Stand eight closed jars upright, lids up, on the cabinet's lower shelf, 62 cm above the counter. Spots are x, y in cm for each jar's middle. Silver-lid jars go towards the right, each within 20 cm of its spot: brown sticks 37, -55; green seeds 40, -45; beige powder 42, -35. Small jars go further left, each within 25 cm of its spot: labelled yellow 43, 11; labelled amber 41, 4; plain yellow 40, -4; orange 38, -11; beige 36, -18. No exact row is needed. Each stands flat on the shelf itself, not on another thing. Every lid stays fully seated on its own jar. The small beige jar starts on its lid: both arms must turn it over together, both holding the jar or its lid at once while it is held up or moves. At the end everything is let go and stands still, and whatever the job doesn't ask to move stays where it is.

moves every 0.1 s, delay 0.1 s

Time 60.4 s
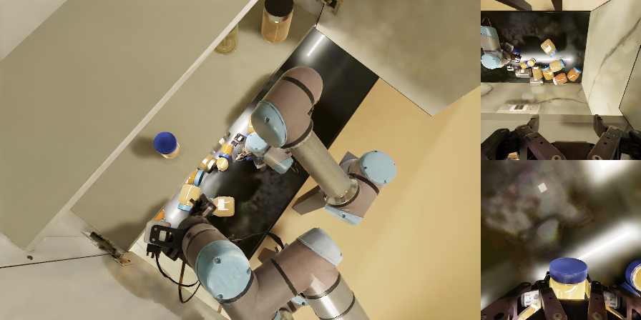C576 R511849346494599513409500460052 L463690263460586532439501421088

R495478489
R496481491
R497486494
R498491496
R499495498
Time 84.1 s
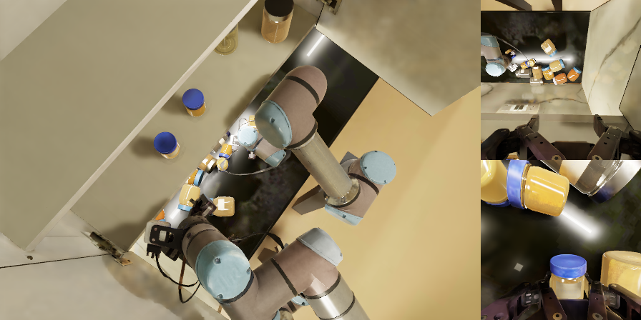C576 R518850356515598516508483598052 L463690263460586532439501421088

R501487499
R501482499
R502481499
R502485499
R502490499
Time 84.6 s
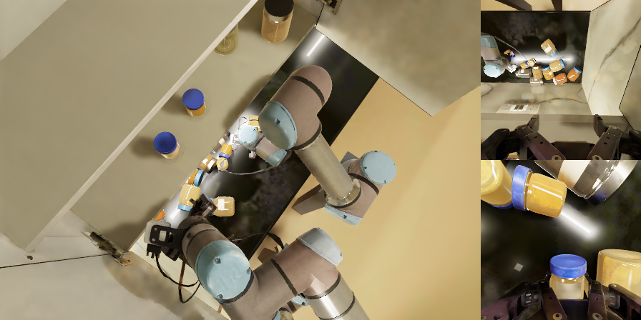C576 R518845356515598516508482598052 L463690263460586532439501421088

R502495499
R502498499
hold
hold
hold
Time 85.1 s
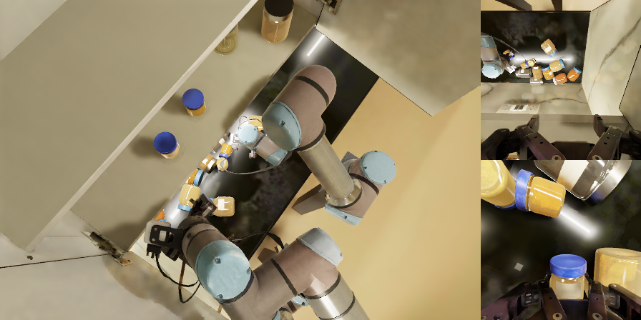C576 R519844356515598516508482598052 L463690263460586532439501421088

hold
R496496500501500500490
R485483500504499504490
R468461498509498509490
R447433494515497516490
R429403485520496524490
R440416485517497521490
R432393473518496527490
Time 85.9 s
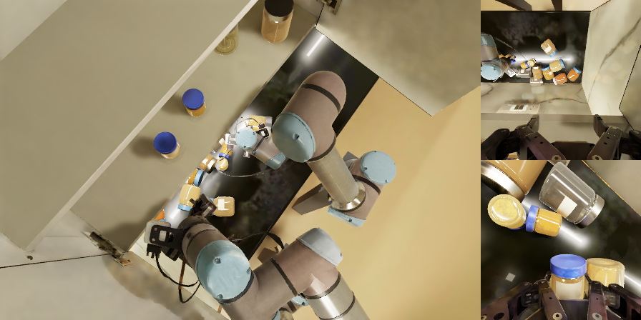C576 R506827354501596529509471595052 L463690263460586532439501421088

R428369458519496534490
R443390463515497528490
R442364446515496536490
R460397456511497527490
R462370438511496535490
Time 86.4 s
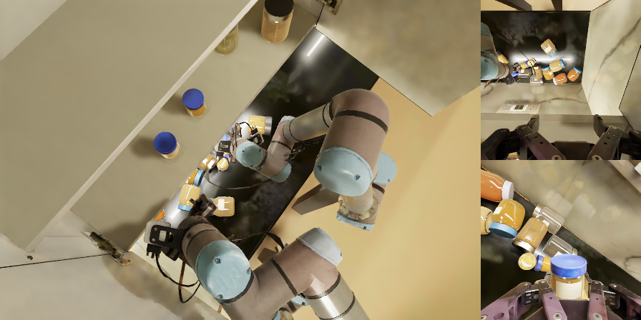C576 R486790341469584545517459589052 L463690263460586532439501421088

R474400451507497527490
R479370432506496536490
R487400446504497528490
R496372429503495537490
R501401444501496529490
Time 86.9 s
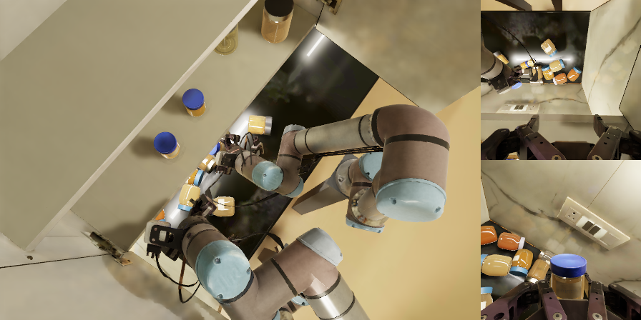C576 R480759326445568548526460588052 L463690263460586532439501421088

R513378430499494536490
R514407446498496528490
R527387435496494534490
R541377431493493538490
R536400444494494531490
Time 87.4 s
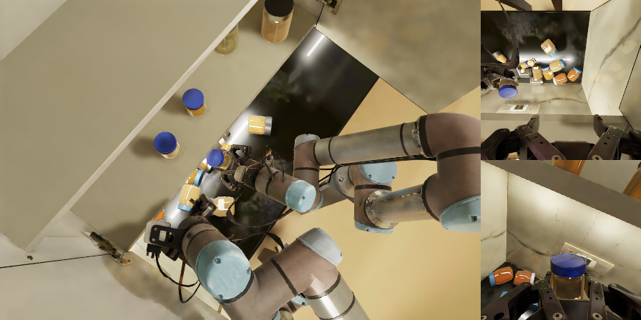C576 R484726307423546544533471590052 L463690263460586532439501421088

R546398444491493533490
R551406450490493531490
R551415456490493529490
R544433466491494523490
R531455478494496516490
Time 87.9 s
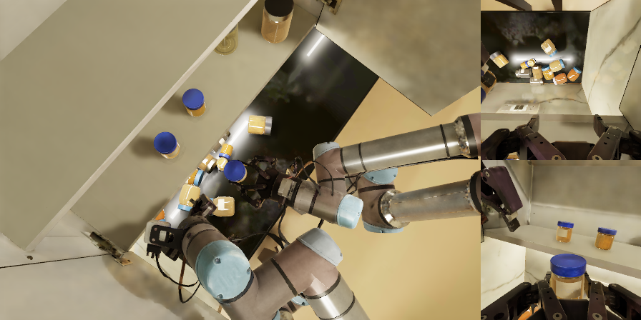C576 R498697291409522535533491594052 L463690263460586532439501421088

R519474487496498509490
R510486493498499505490
R505493497
R503497498
R501498499
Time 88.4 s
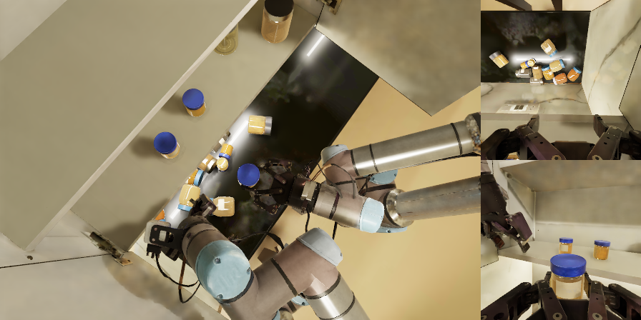C576 R503691289407516532532496595052 L463690263460586532439501421088

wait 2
R490497505499501500490
R463491520498505500490
R428485543497510500490
R399482568497514500490
R413486561497512500490
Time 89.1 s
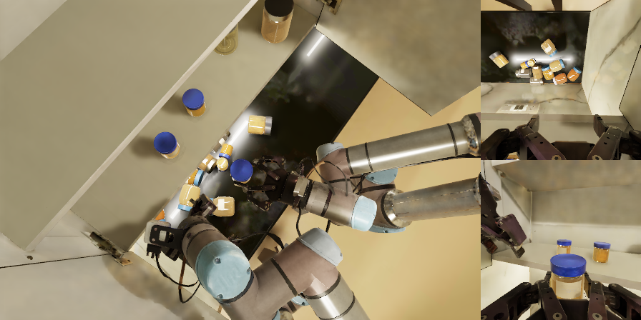C576 R490688296409517538538498592052 L463690263460586532439501421088

R411490571497513500490
R427494564498511500490
R447497548498508500490
R466498532499505500490
R481499518
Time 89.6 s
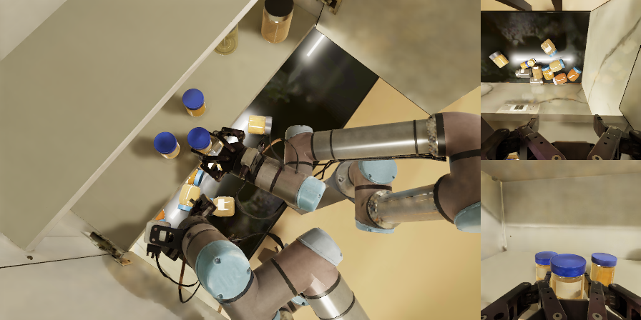C576 R470686312413518547547500588052 L463690263460586532439501421088

R490499509
R495500504
R497500502
hold
hold
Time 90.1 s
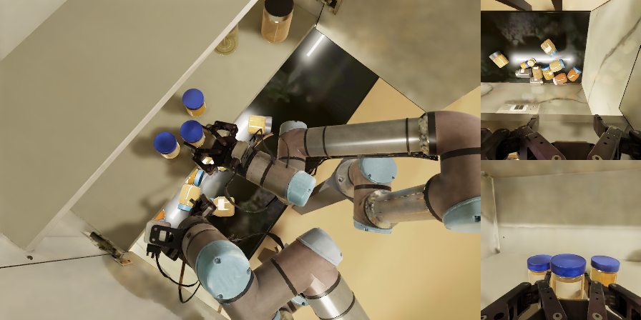C576 R468686315414518548548500588052 L463690263460586532439501421088

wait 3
R500505499
R501511499
R501514499
R501515499
R501513499
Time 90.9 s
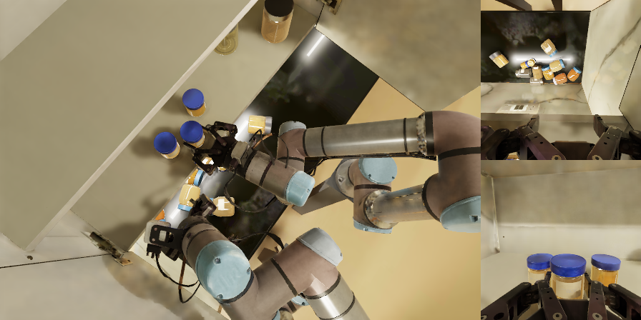C576 R468688315414517548548500588052 L463690263460586532439501421088

R500510500
R500508500
R500506500500500500515
R501504500500500500515
R501503500500500500515
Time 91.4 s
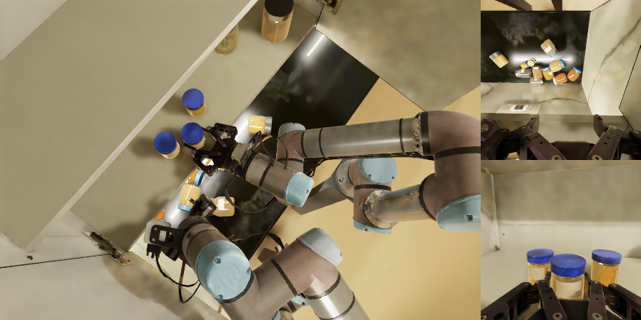C576 R468690315414517548548500588052 L463690263460586532439501421088

R501502500500500500515
R505498498500500500524
R508494495500500499511
R512490493500500499509
R515487492500500499509
